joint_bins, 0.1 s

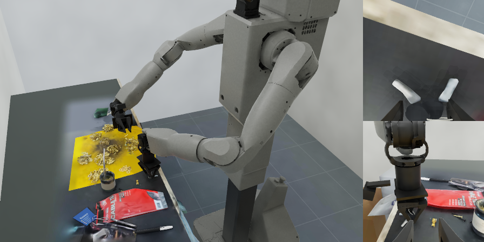R joints -38 -54 70 66 -71 33 77, 544 -249 170, 1 100 0, 100 -1 0, 23. L joints 52 19 -89 -78 -37 -11 73, 508 -59 30, 0 0 -100, -25 97 0, 40. Torso joints -43. Base. Camera 865 1070 1138, -35 -75 -57, -91 42 0

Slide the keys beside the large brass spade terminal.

128 128 128 128 128 128 128 65 128 128 128 128 128 127 127 81 128 128 128 128
